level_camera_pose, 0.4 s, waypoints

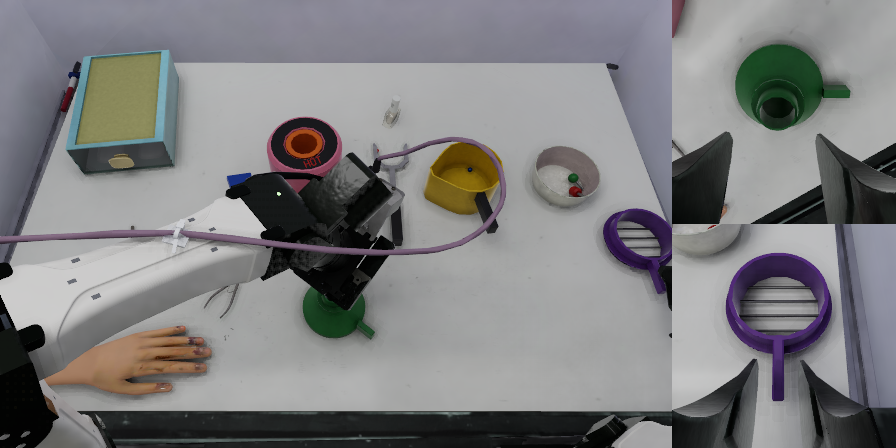R 510 653 305, -1 35 94, 100 0 1, 26. L -1 615 273, 26 91 33, 78 0 -63, 59. Camera 727, 0 86 51, 100 -1 0
R627663326499535594600500501026 L500654318526591533578500437059

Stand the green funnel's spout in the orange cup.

R627663326499534594600501501027 L500662318526591533578500438060
